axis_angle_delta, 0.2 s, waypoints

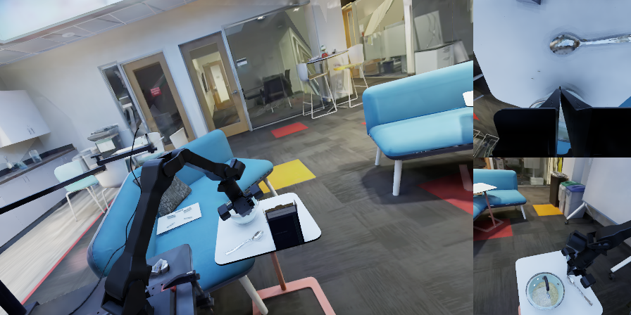R 363 360 104, 22 24 -94, -97 4 -22, 0. Camera 256 -441 623, 16 93 -33, 92 -26 -29

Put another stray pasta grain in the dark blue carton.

position: -0.2 -0.3 0.4; rotation: -0.70 -0.39 0.60 1.4
